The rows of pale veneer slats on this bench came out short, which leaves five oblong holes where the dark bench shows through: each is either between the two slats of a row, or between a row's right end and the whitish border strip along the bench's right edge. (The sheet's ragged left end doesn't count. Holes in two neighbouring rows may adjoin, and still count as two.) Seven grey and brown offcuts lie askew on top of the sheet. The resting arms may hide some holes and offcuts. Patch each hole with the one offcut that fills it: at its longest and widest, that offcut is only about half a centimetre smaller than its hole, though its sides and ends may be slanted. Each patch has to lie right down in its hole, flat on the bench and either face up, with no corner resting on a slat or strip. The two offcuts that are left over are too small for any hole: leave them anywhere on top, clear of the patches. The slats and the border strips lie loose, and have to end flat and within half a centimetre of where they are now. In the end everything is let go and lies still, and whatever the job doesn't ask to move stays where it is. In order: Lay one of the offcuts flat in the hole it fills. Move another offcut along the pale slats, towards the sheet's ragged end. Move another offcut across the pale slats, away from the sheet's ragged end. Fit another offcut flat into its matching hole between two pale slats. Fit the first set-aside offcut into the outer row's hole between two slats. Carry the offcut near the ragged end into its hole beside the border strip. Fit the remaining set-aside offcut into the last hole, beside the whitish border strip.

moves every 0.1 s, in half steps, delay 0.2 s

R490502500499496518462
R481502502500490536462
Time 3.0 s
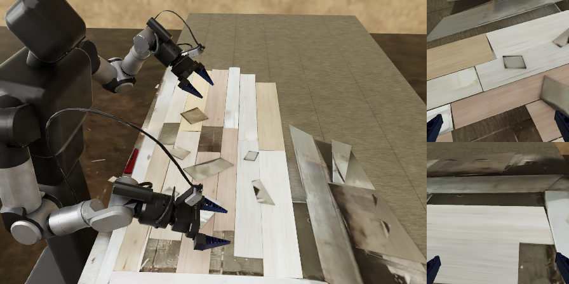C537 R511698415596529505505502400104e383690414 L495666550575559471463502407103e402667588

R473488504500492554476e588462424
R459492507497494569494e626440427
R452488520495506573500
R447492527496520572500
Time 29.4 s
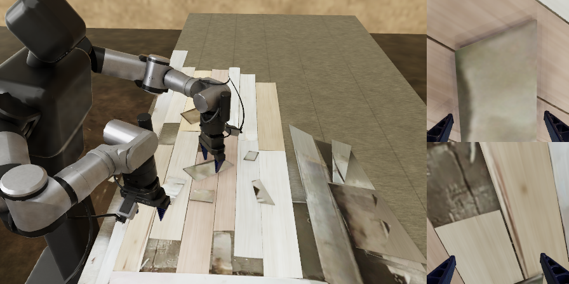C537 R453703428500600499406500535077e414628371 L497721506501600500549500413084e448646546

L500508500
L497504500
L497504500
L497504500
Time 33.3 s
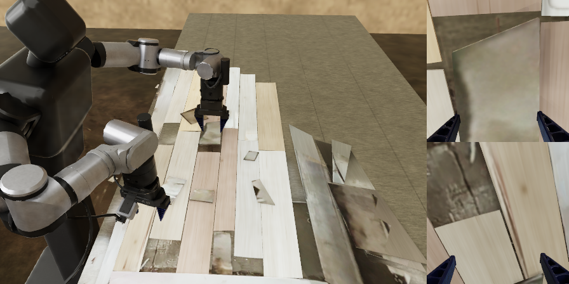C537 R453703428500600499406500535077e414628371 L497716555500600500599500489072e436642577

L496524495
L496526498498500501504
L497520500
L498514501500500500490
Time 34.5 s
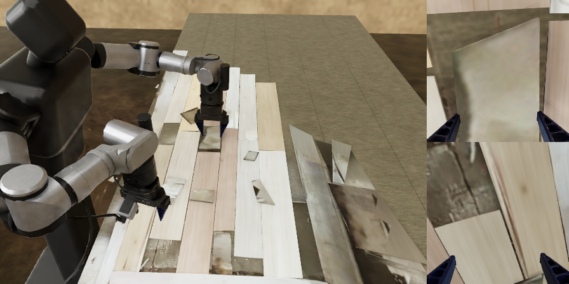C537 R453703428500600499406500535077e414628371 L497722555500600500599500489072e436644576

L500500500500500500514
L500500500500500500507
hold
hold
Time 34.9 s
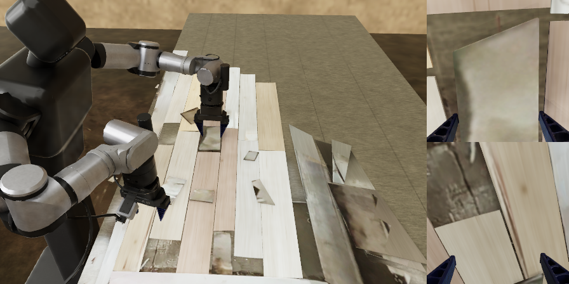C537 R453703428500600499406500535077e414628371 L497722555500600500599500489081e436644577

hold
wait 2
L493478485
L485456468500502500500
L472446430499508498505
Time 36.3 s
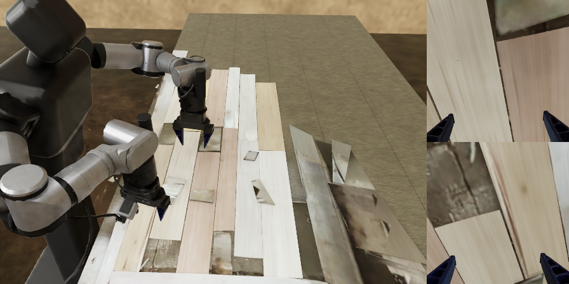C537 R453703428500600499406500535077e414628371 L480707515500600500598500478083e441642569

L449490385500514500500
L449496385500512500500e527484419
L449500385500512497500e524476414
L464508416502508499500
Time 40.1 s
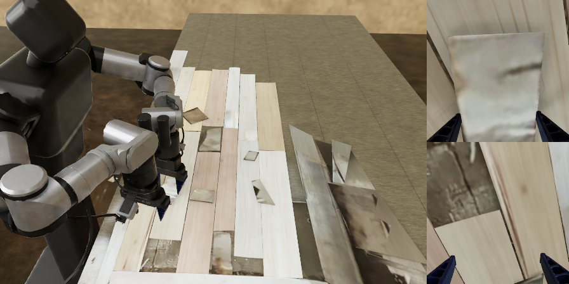C537 R453703428500600499406500535077e414628371 L461722474500600500594500465069e449645542

L500500500500500500493
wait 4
L497480518
L493458536500496500490
L490456574500492500490
L484464605500492500504
L479480624500490500500
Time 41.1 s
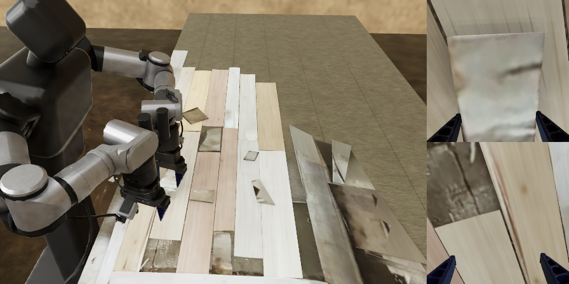C537 R453703428500600499406500535077e414628371 L460717480500600500595500468069e448643548

L477486621500490500490
L476492624500490500490
L478496623500490500504
L476500624500488500500
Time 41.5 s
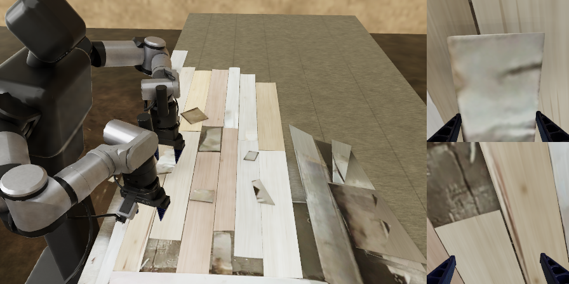C537 R453703428500600499406500535077e414628371 L456712509500600500597500476069e439636574

L478502623500488500490
L476504624500488500490e406456581
L479506624498488501504e403448568
L478512626500488503500
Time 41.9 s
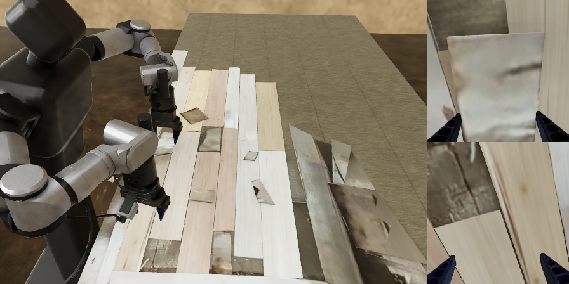C537 R453703428500600499406500535077e414628371 L453712532501600500599499484069e425628592

L479514627501488502490
L483516601501490502490
L489518576503490500504
L493514536
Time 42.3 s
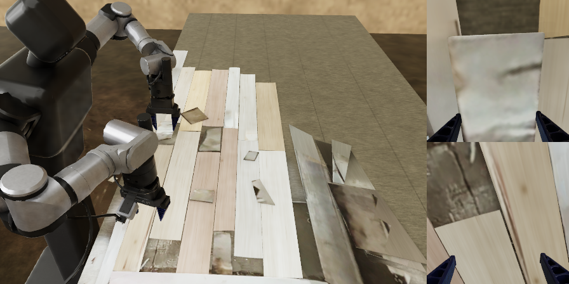C537 R453703428500600499406500535077e414628371 L449714557500600499600500491069e408615601

L496506514501498502490
hold
L500502500500500500504
L507510502
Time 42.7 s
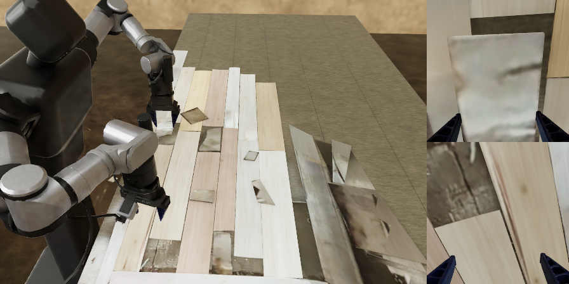C537 R453703428500600499406500535077e414628371 L448715564500600500600500494069e404612602

L515518506500500500490
L515524509
L512526508500500500504
L507520505
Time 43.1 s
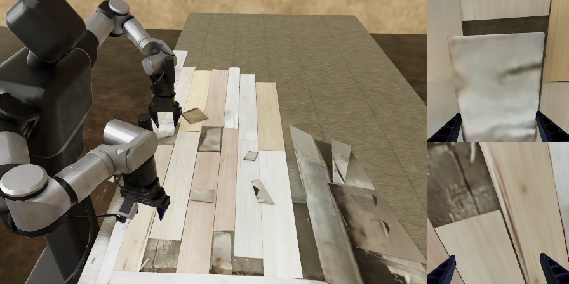C537 R453703428500600499406500535077e414628371 L451718564500600500600500494069e405614602

L503514503500500500490
L501508502
L498504501498500501504
hold
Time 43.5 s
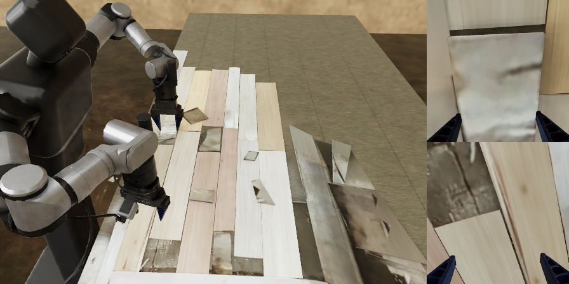C537 R453703428500600499406500535077e414628371 L451721565500600500600500494069e406617602

L500502500500500500490
hold
L500502500501500502504
hold
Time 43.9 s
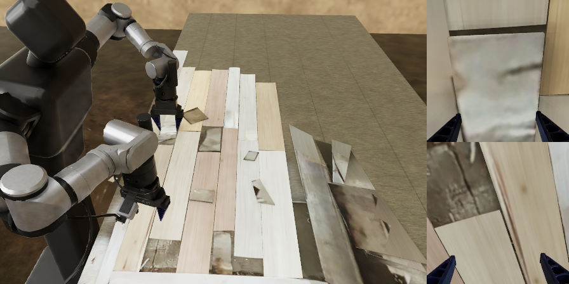C537 R453703428500600499406500535077e414628371 L451721565500600500600500494069e406617602

L503500500500500500490
hold
L500500500500500500504
hold
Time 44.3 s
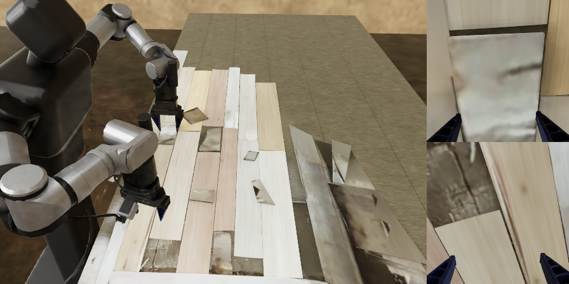C537 R453703428500600499406500535077e414628371 L451721565500600500600500494069e407617602

L498500501500500500514
L498500501500500500507
hold
hold
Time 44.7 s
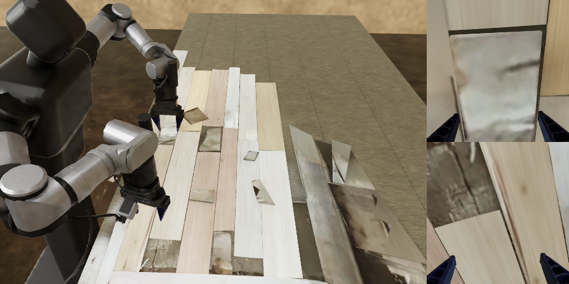C537 R453703428500600499406500535077e414628371 L451721565500600500600500494076e407617602

hold
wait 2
L512472511500492500500
L522444524500486500500
L564442564502466496527
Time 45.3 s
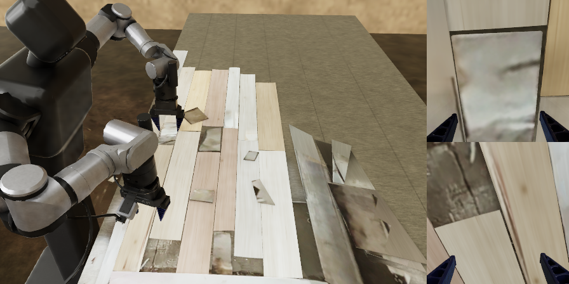C537 R453703428500600499406500535077e414628371 L451720565498600499600502496076e406616602

L589456595502448499527
L603480612502440499515
L605500608500438497500
L576520582500452497500
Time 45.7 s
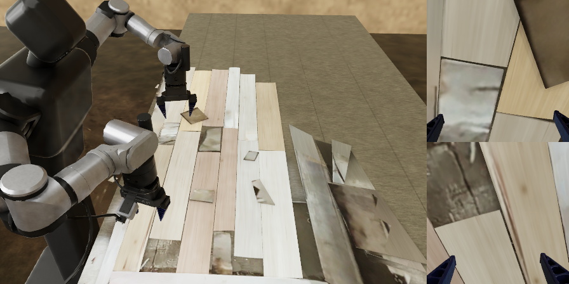C537 R453703428500600499406500535077e414628371 L463711580499600500597501523102e407614601

L553530557500468497500
L524520527500484500500
L508504509
L503498500
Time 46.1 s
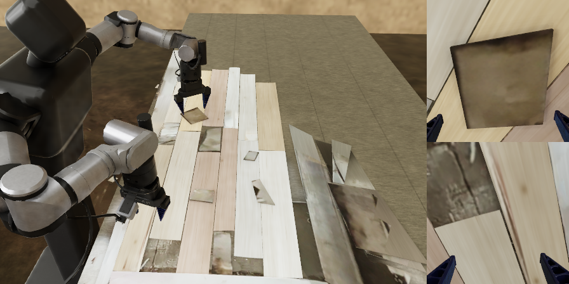C537 R453703428500600499406500535077e414628371 L477715594500600500587500550103e414623599

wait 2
L500510503
L498522507
L493528508
L493528508
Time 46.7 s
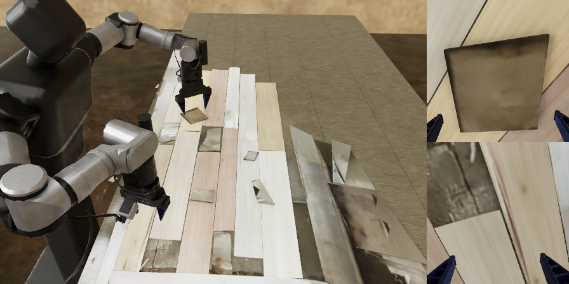C537 R453703428500600499406500535077e414628371 L478717595500600500586500551103e414625599

L497524505
L497520503
L498514501
L498510501
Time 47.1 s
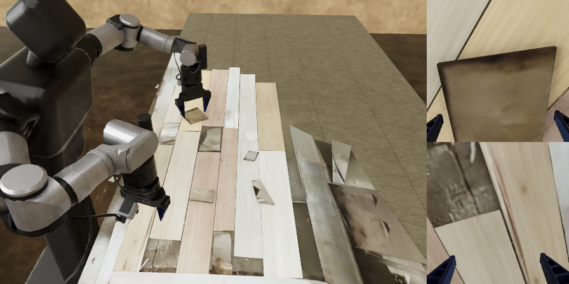C537 R453703428500600499406500535077e414628371 L477722596500600500586500551103e415627599

L498506501
L498504501
L498504501
L498504501
L498504501
L498504501
L498504501
L498504501
L498500501
L498498501
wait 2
L498498501501500502481
L498498501501500502481
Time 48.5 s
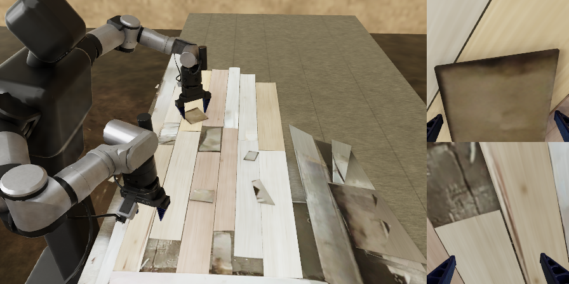C537 R453703428500600499406500535077e414628371 L477722596500600500586500551103e415628599

L500500500500500500490
L500502500500500500493
L500502500500500500493
L500500500500500500493
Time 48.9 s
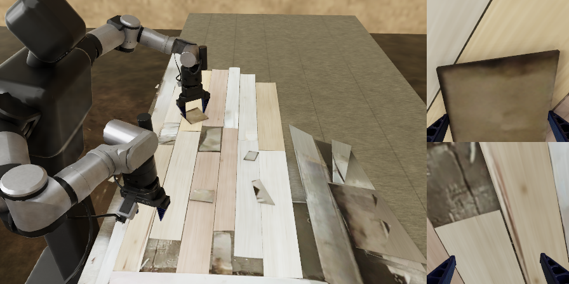C537 R453703428500600499406500535077e414628371 L477722596500600500586500551091e415627599

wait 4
L497480480
L493460459500502500490
L491456418500510500490
L487462385500512500504
L482470366499514498500
L483476370499514498500
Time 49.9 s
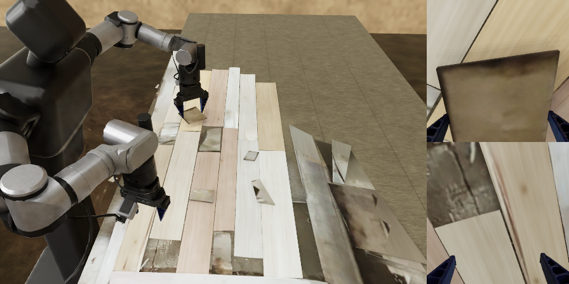C537 R453703428500600499406500535077e414628371 L474715581499600500587501549091e415624599

L482484369499516498490
L482488366499516498490
L479490365500514500504e546548468
L481492367500514500500e555556456
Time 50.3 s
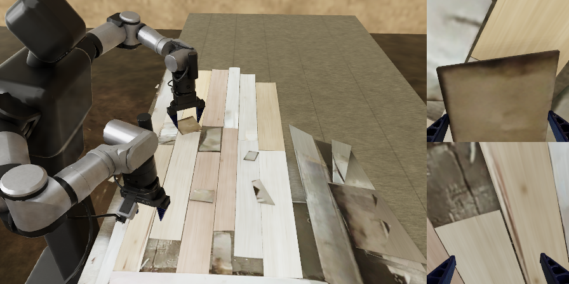C537 R453703428500600499406500535077e414628371 L471712555500600500591500541091e420626595

L482494366497514500500
L485496369499514498490
L482502369500512500490
L480504370500512500504
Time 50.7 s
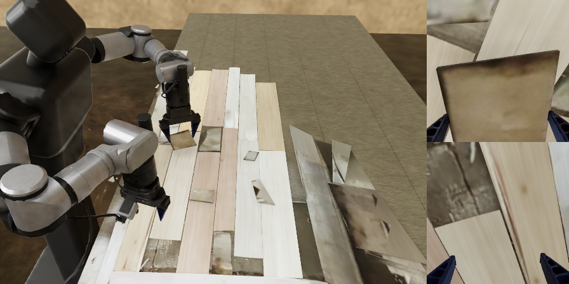C537 R453703428500600499406500535077e414628371 L467711527500600500594500533091e431636584

L483506373499512498500
L483510373499512498500
L483518373500512500500
L484522374500512500500
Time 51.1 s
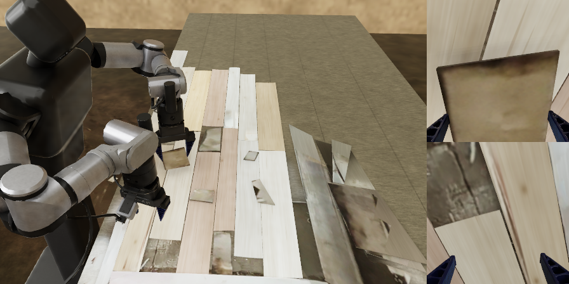C537 R453703428500600499406500535077e414628371 L463712503500600500596500526091e442642568

L488526405502508499500
L492530432503506500500
L497530461
L499526480
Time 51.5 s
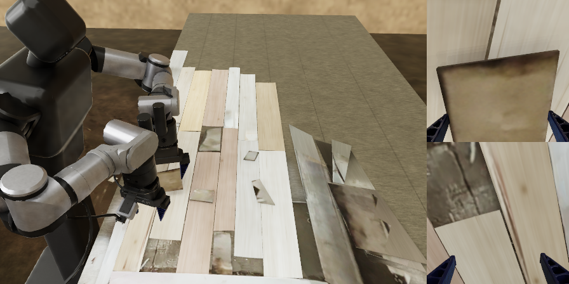C537 R453703428500600499406500535077e414628371 L460717480500600500598500519091e447647548

L501514494e503494497
L499504498e504490502
L504498502
hold
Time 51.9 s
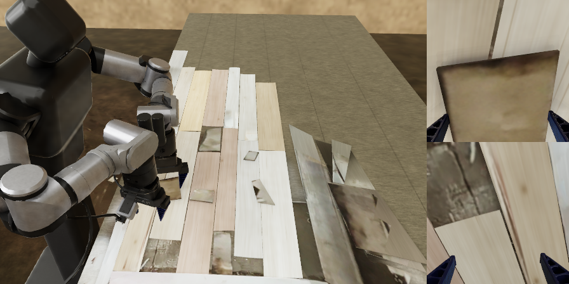C537 R453703428500600499406500535077e414628371 L459722476499600500598500518091e447648543

hold
hold
L503500500499500498514
L501500502499500498507
hold
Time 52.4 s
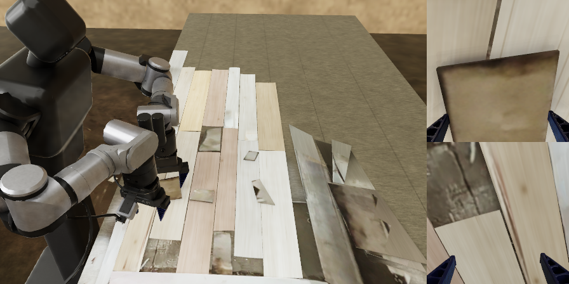C537 R453703428500600499406500535076e414628371 L459721476500600500598500518093e448648543

hold
hold
hold
hold
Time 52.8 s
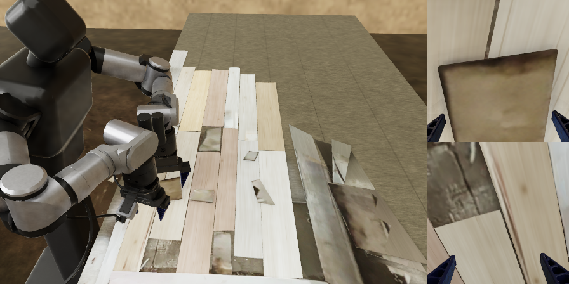C537 R453703428500600499406500535076e415628372 L459721476500600500598500518098e448647544

R503504529500490500527 L503476513
R506508559500482500527 L506454526
R511512597502472499516 L515442560500500500505
R514516617500466500500 L517442589500500500505
R513520625500462500500 L519452607
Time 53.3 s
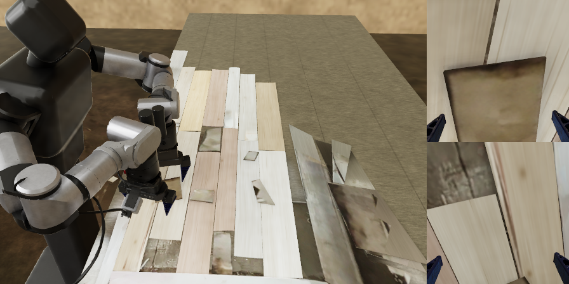C537 R454704439500600500403500523102e422632379 L460714483499600500598501518100e447644551

R516522623500464500500 L517460607
R515528621500466500500 L518468611e464454598
R517532620500466500500 L519472613e456454592
R510534589500474500500 L514480591
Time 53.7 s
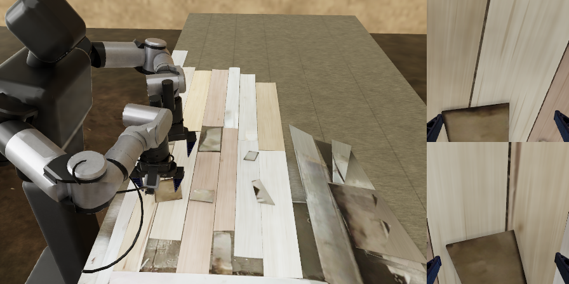C537 R457709465500600500400500496103e435638398 L464705506500600500598500518103e443636569

R509534559499484498500 L510488564
R506522526497492500500 L505494529
R502506509 L502498509
hold
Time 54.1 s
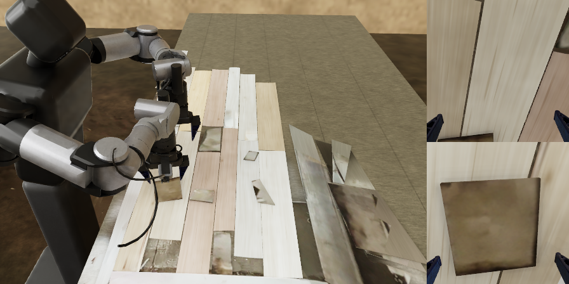C537 R458716479500600500402500482103e439641413 L467703521500600501598500518103e437631580

hold
hold
R502510493
R507520487
R507528484
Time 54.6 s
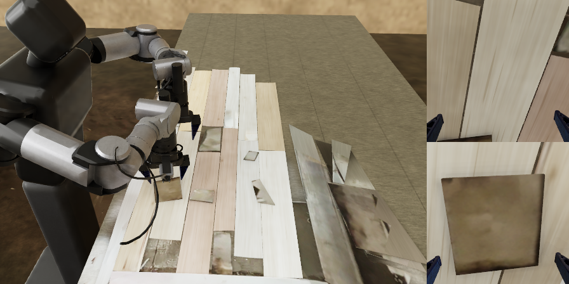C537 R458716479500600500402500481103e439642413 L467703521500600500598500518103e436631581

R504528486
R502524493
R500518497
R500512500
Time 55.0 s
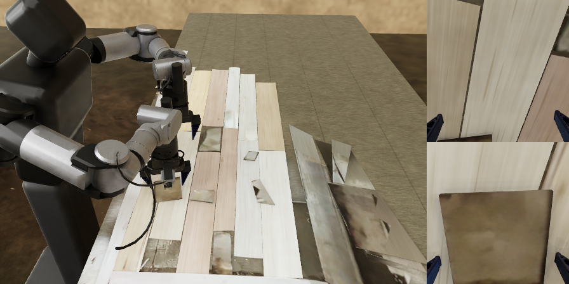C537 R460721477500600500402500482103e439643412 L467703521500600500598500518103e436631581

R500510500
R500506500
hold
hold
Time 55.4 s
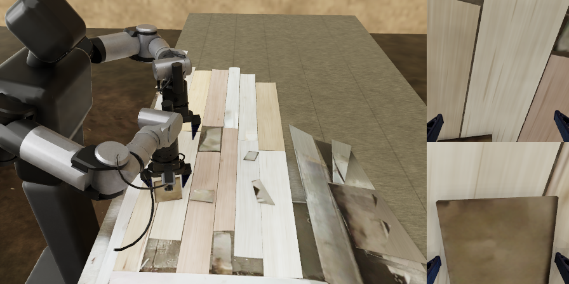C537 R460722477500600500402500482103e438644412 L467703521500600500598500518103e436631581

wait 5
R498500501
R498496501
hold
hold
R500498500502500499482
R500498500502500499482
R503500500500500500489
R501500502500500500493
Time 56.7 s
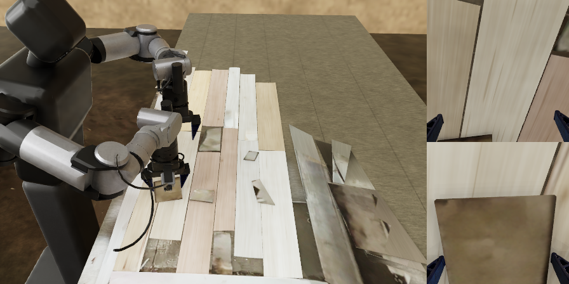C537 R459722477500600500402500481094e438644412 L467703521500600500598500518103e436631581

R500500500500500500494
R500500500500500500494
R500500500500500500504
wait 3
R502478483
R504454466500504500500
R510452426500508500490
